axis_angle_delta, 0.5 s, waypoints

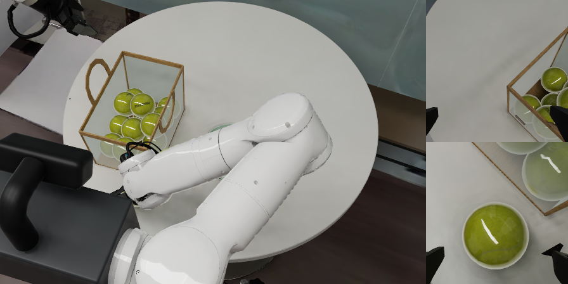R 281 18 83, 29 29 -91, 72 -70 0, 88. L 582 239 307, 42 -42 -81, -71 -70 0, 87. Camera -200 -302 1165, 52 14 -84, 27 -96 1

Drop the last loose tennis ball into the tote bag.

right position: 1.5 1.4 -5.0; rotation: -0.77 -0.07 0.63 0.8; gripper: 8.4
left position: 0.0 0.0 0.0; rotation: -0.96 -0.16 0.23 0.1; gripper: 8.8
